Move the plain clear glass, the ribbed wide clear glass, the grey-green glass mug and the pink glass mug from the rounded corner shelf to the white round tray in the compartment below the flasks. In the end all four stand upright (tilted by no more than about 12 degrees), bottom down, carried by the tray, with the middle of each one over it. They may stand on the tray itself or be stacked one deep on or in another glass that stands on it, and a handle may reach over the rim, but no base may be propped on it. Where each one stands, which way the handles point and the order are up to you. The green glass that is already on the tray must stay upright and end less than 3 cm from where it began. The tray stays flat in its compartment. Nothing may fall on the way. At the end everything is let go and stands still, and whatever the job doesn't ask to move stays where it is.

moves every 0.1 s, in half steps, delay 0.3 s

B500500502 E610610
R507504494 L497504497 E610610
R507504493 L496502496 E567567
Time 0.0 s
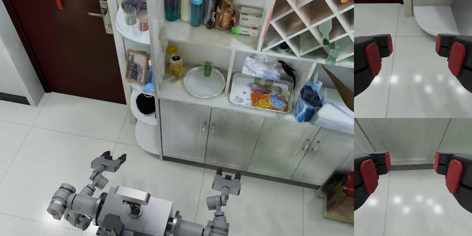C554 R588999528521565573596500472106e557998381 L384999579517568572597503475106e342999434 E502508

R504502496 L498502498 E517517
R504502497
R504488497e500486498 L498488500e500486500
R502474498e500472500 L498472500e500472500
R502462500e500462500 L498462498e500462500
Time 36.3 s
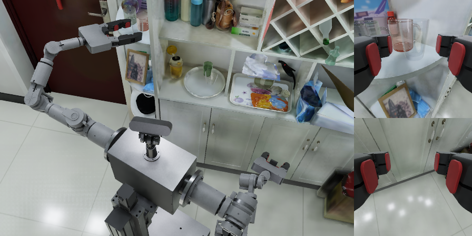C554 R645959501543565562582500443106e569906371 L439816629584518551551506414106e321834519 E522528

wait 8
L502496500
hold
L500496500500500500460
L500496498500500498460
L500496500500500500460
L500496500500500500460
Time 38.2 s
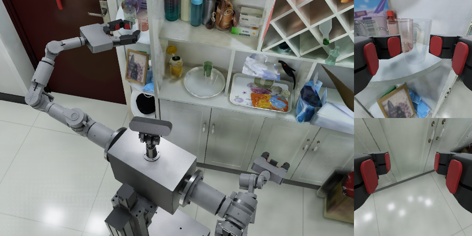C554 R645959501543565562582500443106e569906371 L440817629584518551551505414034e322834520 E522528

L500490500
L500482500
L500472500
L500468500
L500478500
L500490500
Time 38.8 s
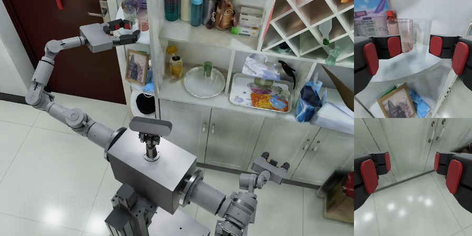C554 R645959501543565562582500443106e569906371 L440816629584519551551505414034e322833521 E522528

L500496500
R500496500 L500496500
L500496500
L500494500
L500494500
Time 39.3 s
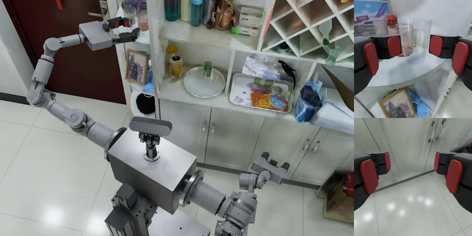C554 R645959501543565562582500443106e569906371 L440813629584519551551505414034e323833522 E522528

hold
R500496500
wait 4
R500496500 L491496496
L484494489
L462492475
L446490464
L432490438500504500490
L428492417500506500490
L446514395500510498490
L465536380500514500490
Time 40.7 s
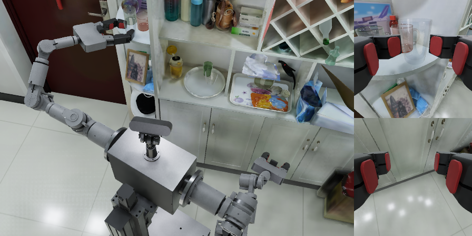C554 R646959500543565562582500443106e569906371 L432811623584519550550505414034e320835517 E522528

L492564389500514500490
L511586404500514500490e488546413
L525600422500512498490e497550423
L536602434502510498490
R502496500 L544608446500508498490
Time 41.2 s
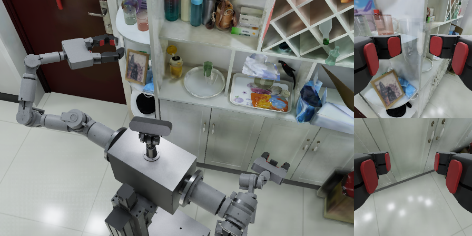C554 R645959501543565562582500443106e569906371 L423822596589519541541505409034e314843497 E522528

L550610453500508498490
L553612459500508500490
L556612462500508500490
L561610467500506500490
L565610471500506500490
